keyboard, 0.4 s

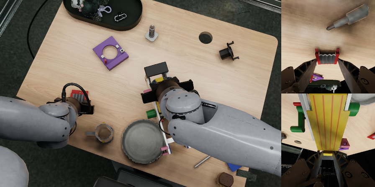R 56 805 281, -19 76 62, -96 0 -29, 24. L -207 920 257, 5 87 50, -100 0 9, 55. Camera 937, 0 96 29, 100 0 0

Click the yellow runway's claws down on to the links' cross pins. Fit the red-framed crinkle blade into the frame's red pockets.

R> f10 w3 x24 L> x40
